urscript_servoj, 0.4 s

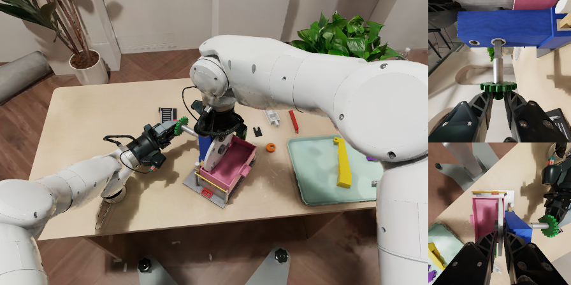R joints 27 -87 -47 -68 40 -10 63, 495 -15 201, 2 -1 -100, 59 81 0, 8. L joints 18 -57 43 -54 6 -21 57, 588 108 129, 63 -77 0, 0 0 -100, 16. Camera 83 16 816, 53 -2 -85, -5 -100 0
servoj([0.4740, -1.5134, -0.8269, -1.1877, 0.7020, -0.1778, 1.1019]) # right
rq_move(230) # right
servoj([0.3091, -1.0032, 0.7544, -0.9391, 0.1010, -0.3586, 1.0026]) # left
rq_move(206) # left

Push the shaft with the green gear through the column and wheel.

rq_move(255) # right
servoj([0.2984, -0.9946, 0.7560, -0.9915, 0.1020, -0.3220, 0.9932]) # left
rq_move(255) # left
